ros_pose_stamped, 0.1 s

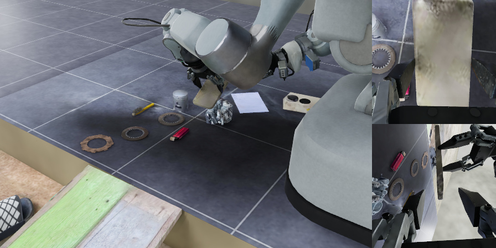R 319 -52 215, 63 73 -28, 0 35 93, 47. L 365 49 184, 3 -58 -82, -99 -10 4, 73. Camera -247 1051 734, 50 -71 -50, -82 -58 0
right_pose: {position: {x: 0.3190, y: -0.0521, z: 0.2149}, orientation: {x: 0.190, y: 0.777, z: 0.535, w: 0.273}}
right_gripper: {position: 0.0474}
left_pose: {position: {x: 0.3650, y: 0.0494, z: 0.1842}, orientation: {x: 0.710, y: -0.636, z: 0.212, w: 0.217}}
left_gripper: {position: 0.0729}

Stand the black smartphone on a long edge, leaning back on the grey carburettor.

right_pose: {position: {x: 0.3289, y: -0.0345, z: 0.2156}, orientation: {x: 0.189, y: 0.775, z: 0.538, w: 0.273}}
right_gripper: {position: 0.0464}
left_pose: {position: {x: 0.3649, y: 0.0493, z: 0.1842}, orientation: {x: 0.709, y: -0.637, z: 0.212, w: 0.217}}
left_gripper: {position: 0.0320}
